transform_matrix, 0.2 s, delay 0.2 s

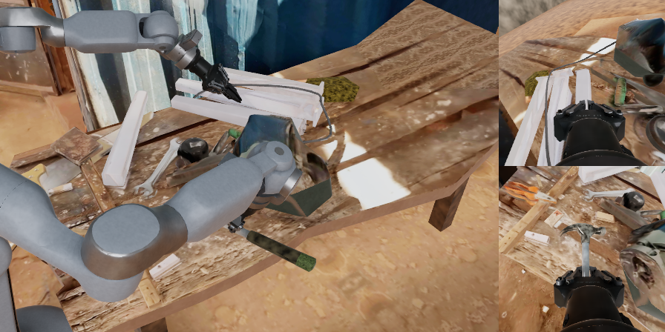R 513 -303 61, -1 40 -92, 91 38 15, 19. L 784 65 102, 54 -50 -68, -81 -53 -25, 7. Camera 61 -996 998, 43 60 -67, 81 -58 0
right matrix: -0.408 0.913 -0.012 0.513 0.833 0.378 0.403 -0.303 0.372 0.154 -0.915 0.061; gripper: 0.019
left matrix: 0.234 -0.811 0.537 0.784 -0.689 -0.528 -0.497 0.065 0.686 -0.253 -0.682 0.102; gripper: 0.007

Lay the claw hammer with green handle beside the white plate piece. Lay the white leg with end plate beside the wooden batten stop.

right matrix: -0.409 0.913 -0.007 0.515 0.833 0.376 0.406 -0.302 0.373 0.160 -0.914 0.064; gripper: 0.000
left matrix: 0.234 -0.816 0.529 0.791 -0.692 -0.522 -0.499 0.078 0.683 -0.249 -0.687 0.088; gripper: 0.079
